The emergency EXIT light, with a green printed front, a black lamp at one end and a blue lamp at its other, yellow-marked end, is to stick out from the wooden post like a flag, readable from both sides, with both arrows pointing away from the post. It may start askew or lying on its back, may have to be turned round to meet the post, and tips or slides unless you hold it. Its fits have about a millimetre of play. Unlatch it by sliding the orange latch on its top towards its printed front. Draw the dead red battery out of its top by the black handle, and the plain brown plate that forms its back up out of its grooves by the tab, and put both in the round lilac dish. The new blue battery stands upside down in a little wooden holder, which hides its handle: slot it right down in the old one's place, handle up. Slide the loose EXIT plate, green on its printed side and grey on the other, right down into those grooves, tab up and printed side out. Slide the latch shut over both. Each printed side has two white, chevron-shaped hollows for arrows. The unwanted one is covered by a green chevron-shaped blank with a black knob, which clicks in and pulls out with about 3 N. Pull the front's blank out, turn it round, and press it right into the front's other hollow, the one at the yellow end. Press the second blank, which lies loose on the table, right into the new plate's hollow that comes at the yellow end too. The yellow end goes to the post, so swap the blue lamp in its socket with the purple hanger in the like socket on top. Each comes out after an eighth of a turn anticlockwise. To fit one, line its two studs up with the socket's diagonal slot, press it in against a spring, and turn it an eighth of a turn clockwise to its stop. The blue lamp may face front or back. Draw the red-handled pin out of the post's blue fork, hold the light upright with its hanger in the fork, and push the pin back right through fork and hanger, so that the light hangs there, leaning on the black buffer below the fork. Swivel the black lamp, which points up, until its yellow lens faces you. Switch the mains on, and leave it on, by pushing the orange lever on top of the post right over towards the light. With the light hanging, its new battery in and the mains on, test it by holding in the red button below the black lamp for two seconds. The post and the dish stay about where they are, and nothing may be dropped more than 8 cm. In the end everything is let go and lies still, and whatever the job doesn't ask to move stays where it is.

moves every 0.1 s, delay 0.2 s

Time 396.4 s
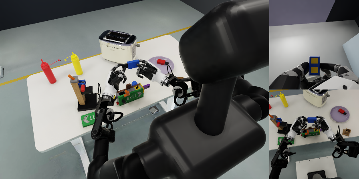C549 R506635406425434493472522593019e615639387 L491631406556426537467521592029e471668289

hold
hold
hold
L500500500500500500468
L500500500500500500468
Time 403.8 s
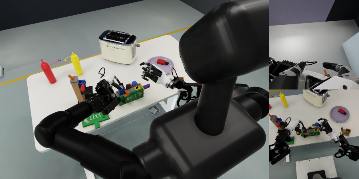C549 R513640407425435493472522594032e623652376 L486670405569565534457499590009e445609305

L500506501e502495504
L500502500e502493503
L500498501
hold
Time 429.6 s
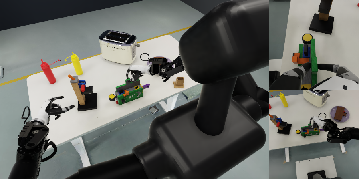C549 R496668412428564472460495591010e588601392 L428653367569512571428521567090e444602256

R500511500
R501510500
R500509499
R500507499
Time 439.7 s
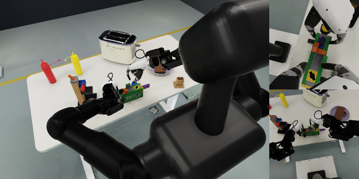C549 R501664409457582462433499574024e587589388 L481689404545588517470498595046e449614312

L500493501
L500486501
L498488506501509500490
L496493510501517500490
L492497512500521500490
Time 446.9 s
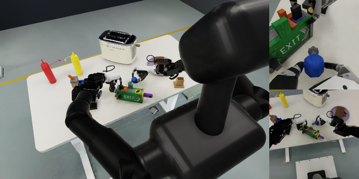C549 R505684431431563464448491585035e591613394 L482689412547588487531498595046e456617322

R502453488518479495490
R502459488519479495490
R502464488519478495490
R502472488518479495490e498473490
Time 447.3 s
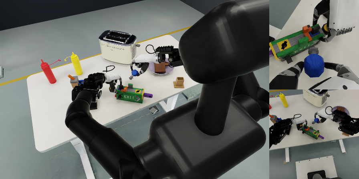C549 R505664426448577464423476559035e595598392 L482689412547588487531498595046e456617322

R502476488518479495490e496475490
R502483486519478495490
R501487486519478495490
R501495486518478495490
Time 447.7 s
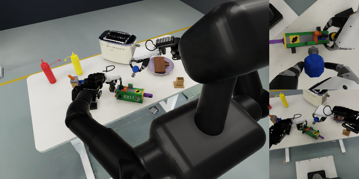C549 R506652421464589473407470524035e595587389 L482689412547588487531498595046e456617322

R501500487518478495490
R502507487519479495490
R501511487519479495490
R501518485518479494490
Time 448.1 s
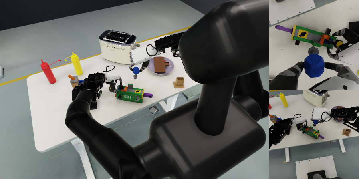C549 R506650416478597490404476484035e592583387 L482689412547588487531498595046e456617322

R501523486517479495490
R501524487515481495490
R502524489512485496490e496509504
R501523492507491498490e502514508
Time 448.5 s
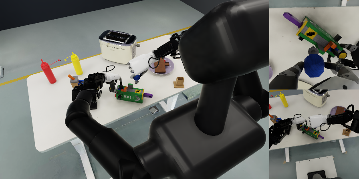C549 R506659410485598513415494448035e587583386 L482689412547588487531498595046e456617322

R500520496502497499490
R501512498
R501504499e502504503
R501502501e503503502
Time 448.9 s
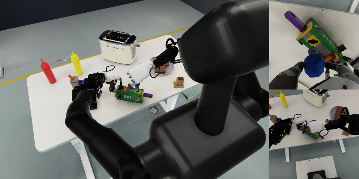C549 R506665407486597519420500440035e586586387 L482689412547588487531498595046e456617322

hold
hold
hold
hold
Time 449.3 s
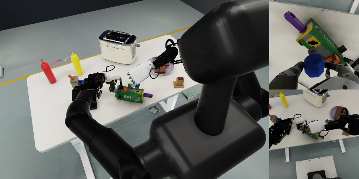C549 R506666407486597519420500440035e587587388 L482689412547588487531498595046e456617322

R502503498500501502490
R504506496500503504490
R505507495500502503490
R504505497500502502490e513509506
R502504499e513511507
R501503499
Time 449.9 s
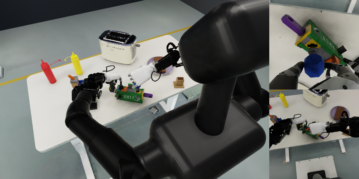C549 R507668406483596521418498442035e589588388 L482689412547588487531498595046e456617322

R500505500
R499506500
R499506499
R500506499e505511505
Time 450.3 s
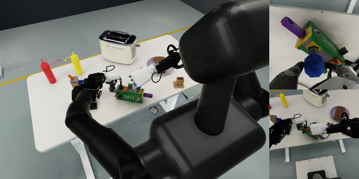C549 R508670406482596520418497443035e592591390 L482689412547588487531498595046e456617322

R500507500e506513505
R500507500
R500504500
R500503499
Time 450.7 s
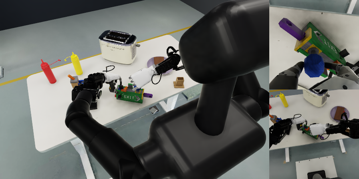C549 R507672406482596520418496443035e592594391 L482689412547588487530498595046e456617322

R501503498
R501503498
R501503498
R501503498
R501503498
R501503498
R501503498
R501503498
R501503498
R501503498
R501503498
R501502498499507499490
R501502498499514499490
R502502497500517499490
R502502497500519500490
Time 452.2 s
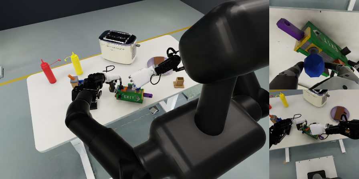C549 R507672407483596521413496450035e592594391 L482689412547588487530498595046e456617322

R502502496500519500490
R501502496499519499490
R501502496499518499490
R500502496500518499490
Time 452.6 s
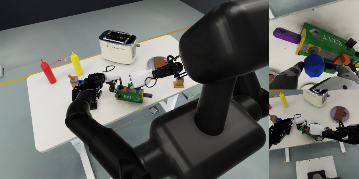C549 R508672407491596525402495482035e591592390 L482689412547588487530498595046e456617322

R500502495500518499490
R500502495500518499490
R499502495499517500490
R499502495499516500490
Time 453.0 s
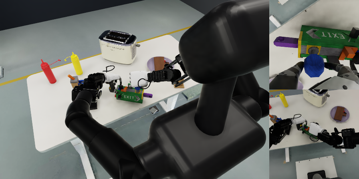C549 R508672406499596527401496511035e586593390 L482689412547588487530498595046e456617322

R499502495499508500490
R498502495e494498498
R499502496e496497498
R499502496
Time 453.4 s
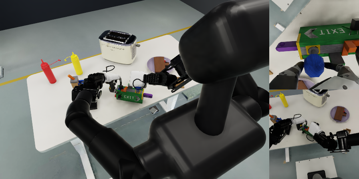C549 R509672406503596527403496525035e582594389 L482689412547588487531498595046e456617322

R499502496
R499502496
R499502496
R499502496
R499502496
R499502496
R499502496
R499502496
R499502496
R499502496499499500527
R499502496499499500527
R499502496499499500518
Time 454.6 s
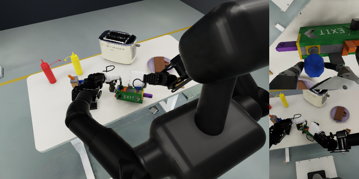C549 R509672406503596527403496525035e581594389 L482689412547588487530498595046e456617322

R500501499500500499506
hold
hold
hold
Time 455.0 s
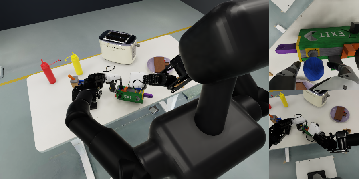C549 R508673405503597526403496524049e581593389 L482689412547587487531498595046e456617322

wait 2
R499488496
R499476492
R499470492500500502500
R500471495499501502500
R507469504494504505500e521477494
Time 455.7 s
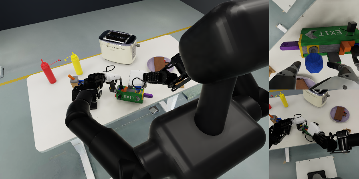C549 R508667403503597526403496525049e582590387 L482689412547587487531498595046e456617322

R512466512489507509500e533478495
R512464519486512512500 L499493500
R507466517483514514500 L499486499500499500490
R498477513481515515500 L496488492500491500490
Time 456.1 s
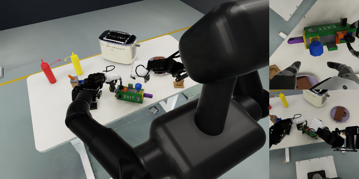C549 R512653406495599510407491536050e592583386 L482688411547587487531498595046e455616320

R493488509481515515500 L494493484501484500490
R489504503481514515500 L495497475501479499490
R486514500481515514500e496513506 L496497472501476499490
R488530497479515513500e492517508 L498499471500477499490
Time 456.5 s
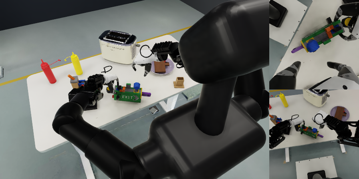C549 R510648409472595486420484558050e599585388 L478685407547588498508497600046e449612313

R489539496480514513500 L499499473500478498490e489503478
R498551496480514512500 L501500480501483499490e493506486
R505557496481514511500 L502503485500488499490
R511552497484511508500e503532507 L502508492500494499490
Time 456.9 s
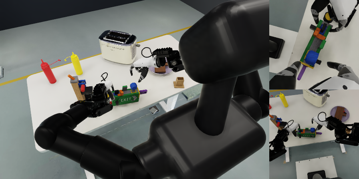C549 R506662408449580469437490577050e599595391 L475685397545588514476497597046e444612304

R513544498488508506500e504525504 L501512497
R508523500495504503500 L501510498
R504510499 L502505498
L503502499
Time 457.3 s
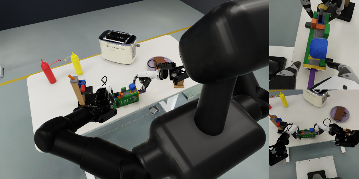C549 R509678407438569463447497585050e600605394 L474688396545588517470496595046e444613303

L503502499
L502502499
L502501499
hold
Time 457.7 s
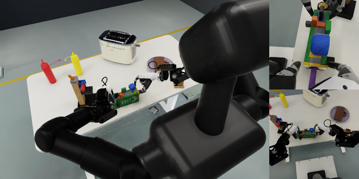C549 R510679407437568463447498585050e600606394 L475688395545588517471497596046e444614303

hold
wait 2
R500500500500500499519 L500500500500500500533
R500500500500500499519 L500500500500500500533
R500500500500500500511 L500500500500500500520
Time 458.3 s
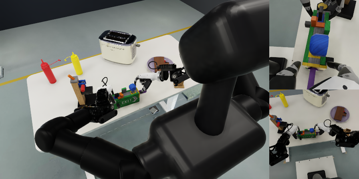C549 R510679407437569463447498585058e600606394 L475688395545588517471497596046e444614303

R501500500500500500505 L499500500500500500505
hold
hold
hold
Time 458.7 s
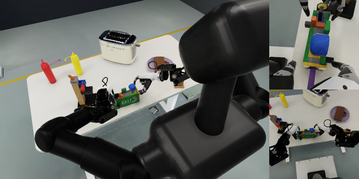C549 R510679407437569463448498585066e600606394 L475688395545588516471497596065e444613303

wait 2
L494489497
L489478495
L498475497500498493500
L509479498499495487500
L516481498497493482500
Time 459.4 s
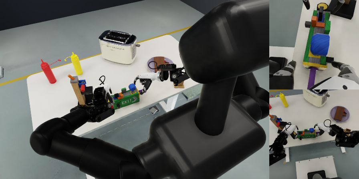C549 R510679407437569463447498585066e600606394 L473682394549586516469499595065e443611300

L520481498497492479500
L522479498497491477500
L523480497496490476500e500492497
L521480498495490475500e500492498
